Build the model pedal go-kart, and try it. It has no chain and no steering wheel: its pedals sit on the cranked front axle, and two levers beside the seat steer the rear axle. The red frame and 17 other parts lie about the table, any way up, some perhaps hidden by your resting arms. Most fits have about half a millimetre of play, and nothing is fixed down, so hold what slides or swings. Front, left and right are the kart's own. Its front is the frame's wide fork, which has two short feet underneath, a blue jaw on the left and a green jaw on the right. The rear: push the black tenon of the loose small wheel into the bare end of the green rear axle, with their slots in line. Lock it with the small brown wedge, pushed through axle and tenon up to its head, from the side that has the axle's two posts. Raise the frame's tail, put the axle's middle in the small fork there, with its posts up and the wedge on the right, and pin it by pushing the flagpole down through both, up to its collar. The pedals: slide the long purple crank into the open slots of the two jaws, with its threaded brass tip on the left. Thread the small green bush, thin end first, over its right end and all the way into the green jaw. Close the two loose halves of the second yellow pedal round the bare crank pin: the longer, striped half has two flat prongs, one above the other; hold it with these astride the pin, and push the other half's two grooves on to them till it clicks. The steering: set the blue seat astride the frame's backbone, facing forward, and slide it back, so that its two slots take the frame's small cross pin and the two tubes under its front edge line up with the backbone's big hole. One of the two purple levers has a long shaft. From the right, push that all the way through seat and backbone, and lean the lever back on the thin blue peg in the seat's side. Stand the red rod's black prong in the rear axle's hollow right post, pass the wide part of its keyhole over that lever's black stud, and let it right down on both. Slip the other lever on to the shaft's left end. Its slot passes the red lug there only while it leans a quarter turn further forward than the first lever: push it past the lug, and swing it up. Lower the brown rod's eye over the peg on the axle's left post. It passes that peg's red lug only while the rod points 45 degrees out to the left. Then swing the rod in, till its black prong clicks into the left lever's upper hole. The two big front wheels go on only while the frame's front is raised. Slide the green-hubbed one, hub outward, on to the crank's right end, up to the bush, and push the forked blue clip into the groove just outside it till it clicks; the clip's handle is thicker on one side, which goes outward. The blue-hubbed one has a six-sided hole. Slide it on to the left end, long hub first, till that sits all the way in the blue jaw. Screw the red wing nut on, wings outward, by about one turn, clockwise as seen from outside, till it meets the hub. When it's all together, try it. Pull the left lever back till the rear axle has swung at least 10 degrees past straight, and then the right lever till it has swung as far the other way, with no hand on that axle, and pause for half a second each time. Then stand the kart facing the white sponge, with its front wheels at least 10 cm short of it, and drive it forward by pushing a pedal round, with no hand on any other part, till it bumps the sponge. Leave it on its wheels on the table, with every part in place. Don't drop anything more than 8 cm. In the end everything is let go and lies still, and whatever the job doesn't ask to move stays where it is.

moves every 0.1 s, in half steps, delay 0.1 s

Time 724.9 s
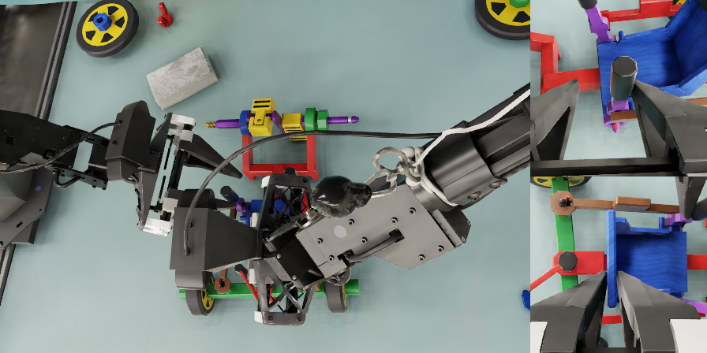C563 R460650290450585519510484598006 L450655313582555486483501401035

L515470509497496490500
L515470511497496490500
L515470509497496490500
L515470511497496490500
L515470511497496490500
L515470511497496490500
